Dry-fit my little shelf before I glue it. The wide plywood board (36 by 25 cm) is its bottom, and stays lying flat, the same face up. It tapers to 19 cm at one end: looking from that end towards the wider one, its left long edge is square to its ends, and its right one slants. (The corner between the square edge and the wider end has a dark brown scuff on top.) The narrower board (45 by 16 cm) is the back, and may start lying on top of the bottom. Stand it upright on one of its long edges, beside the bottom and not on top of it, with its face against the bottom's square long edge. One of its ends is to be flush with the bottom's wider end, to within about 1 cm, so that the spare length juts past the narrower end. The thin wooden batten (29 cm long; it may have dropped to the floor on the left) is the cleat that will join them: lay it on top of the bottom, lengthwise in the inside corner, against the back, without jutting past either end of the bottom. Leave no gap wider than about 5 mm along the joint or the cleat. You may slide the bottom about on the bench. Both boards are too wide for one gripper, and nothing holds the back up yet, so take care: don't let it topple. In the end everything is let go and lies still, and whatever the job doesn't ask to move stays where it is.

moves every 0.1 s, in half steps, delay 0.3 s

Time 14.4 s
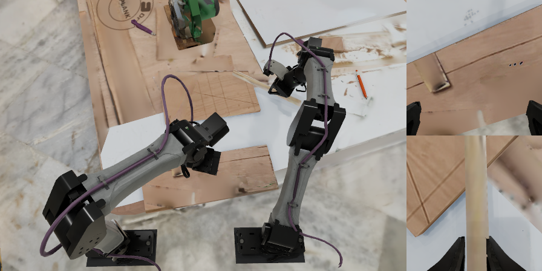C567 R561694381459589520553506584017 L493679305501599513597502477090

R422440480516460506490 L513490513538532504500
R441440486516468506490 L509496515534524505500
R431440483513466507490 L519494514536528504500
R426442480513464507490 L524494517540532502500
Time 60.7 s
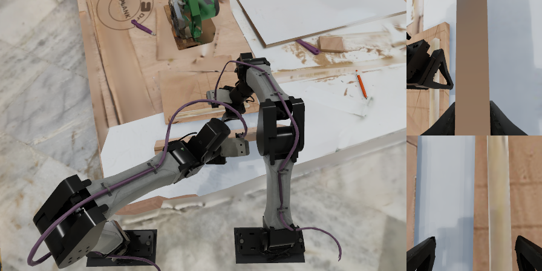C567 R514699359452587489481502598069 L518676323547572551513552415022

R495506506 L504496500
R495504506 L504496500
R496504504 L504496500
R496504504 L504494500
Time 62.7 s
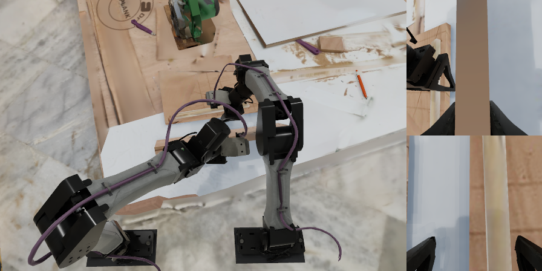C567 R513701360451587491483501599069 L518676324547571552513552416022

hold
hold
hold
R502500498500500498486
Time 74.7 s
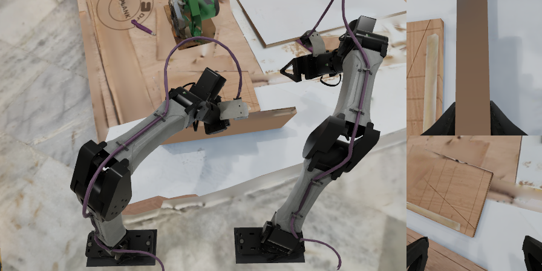C567 R566656375446573542580530551081 L518672336551583521515516402022

R421520468516446486492 L501512488550492505490
R423526466514446485495 L503510494550490505490
R423526464512446485492 L501508508540490504490
R425526464512446485494 L502504522532488503490
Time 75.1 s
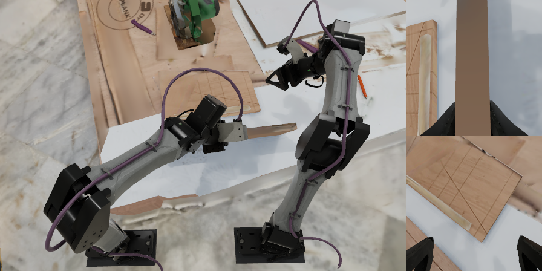C567 R554660372441574532566522572072 L517674325550579534512533406022

R425528464512446485492 L501502532524490502490
R425534462510446485495 L501500532520490502490
R429544465508446485494 L501500532518490502490
R431552467508446485500 L501498530516492502490
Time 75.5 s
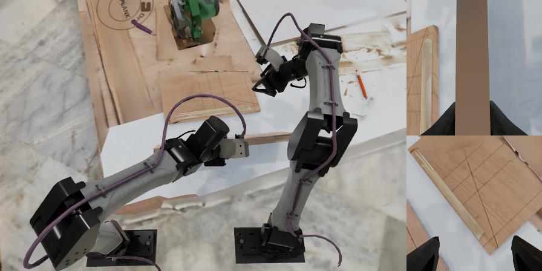C567 R541665369439577520546513588062 L518675320550575544511545411022

R439568470506448484500 L499498530514492501490
R442586474501450486500 L499498530514492501490
R462580482499462488500 L501498526512492501490
R463590488499462490500 L502500522510494503490
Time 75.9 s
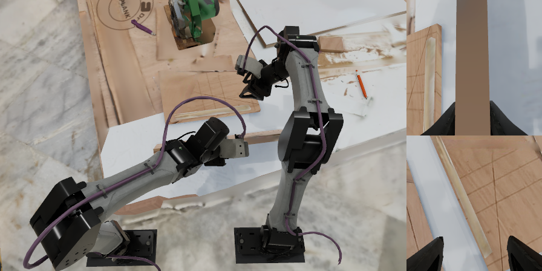C567 R530669365442581510522505597055 L517675321549574546512547412022

R461596486499460488500 L501506514506496503490
R465582488499466490500 L501510508
R463586486497468492500 L502512504
R469582485497474494500 L502514500
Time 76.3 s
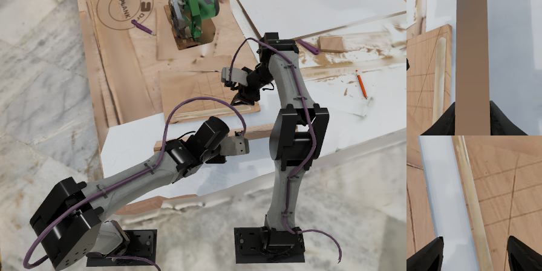C567 R522677363446584501503501600055 L517674323548571552515551415022

R479572486497480494500 L500510498
R485572486494486495500
R487568489494492497500
R489566489494494497500
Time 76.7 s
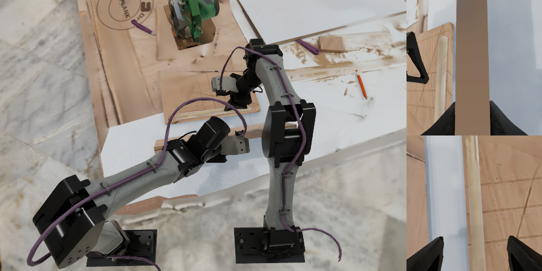C567 R517686362449586495488499599055 L518675324547571552515552416022

R489560487492494499500
R489554489492496499500
R489550489492496499500
R489552485492496499500
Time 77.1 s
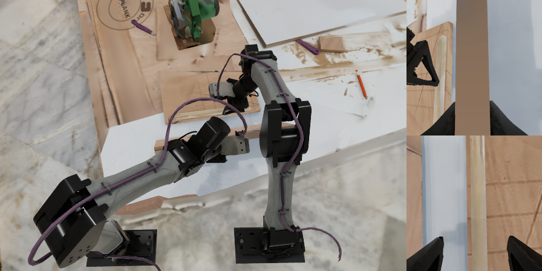C567 R516691362451587494485498599055 L518675324547571552515552416022

R489554485490496499500
R490552483490498499500
R491548485490498499500
R492546483490498499500
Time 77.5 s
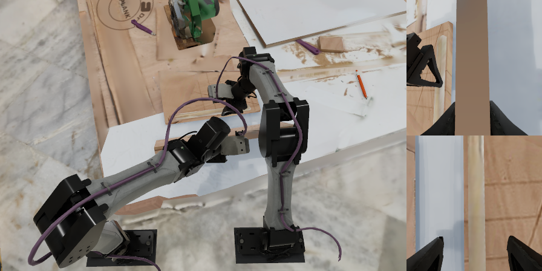C567 R515694362451587495484497599055 L518675324547571552515552416022

R493540485490498499500
R494538483490498499500
R494536481488498499500
R494536481488498499500
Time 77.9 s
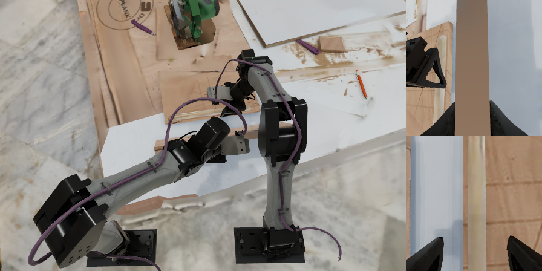C567 R514696362451587495484496599055 L518675324547571552515552416022

R494534481488498499500
R494534481488498499500
R496532481488498499500 L502496500
R497520486492500499500 L502496500
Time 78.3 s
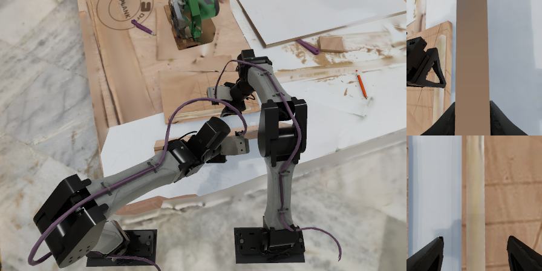C567 R514697362451587495484496599055 L517675324546572552514552416022

R501506492 L502496500
R500496496 L502496500
R500496498 L502496500
R500496498 L502496500
